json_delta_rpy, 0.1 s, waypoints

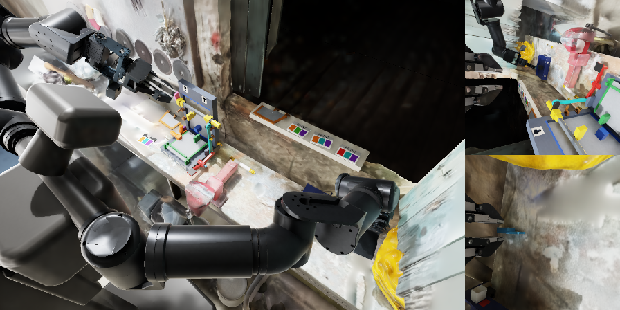R 563 -545 43, 33 8 -94, -23 97 0, 20. L 351 77 369, 40 -74 -54, 88 47 0, 20. Camera 12 -461 824, 48 41 -77, 65 -76 0

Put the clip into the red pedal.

{"right": {"position": {"x": 1.0, "y": 1.2, "z": -2.7}, "rotation": {"roll": 0.2, "pitch": 0.0, "yaw": 0.0}, "grip": 0.20}, "left": {"position": {"x": -1.0, "y": 0.0, "z": 0.0}}}
